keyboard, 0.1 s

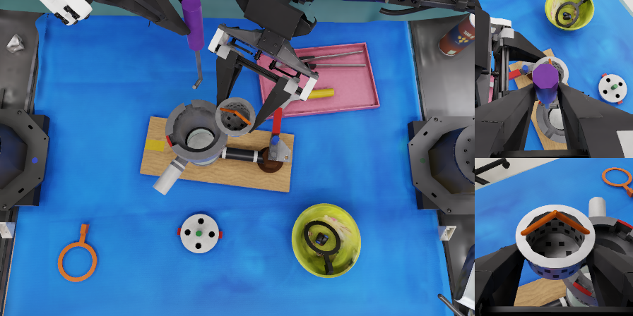R 16 437 157, -44 43 -79, -87 0 49, 45. L -40 260 189, 61 70 -38, -51 -3 -86, 16. Camera 668, 3 98 21, 100 -3 0

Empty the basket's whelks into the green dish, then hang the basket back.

R> a3 r1 w1 x45 L> x16
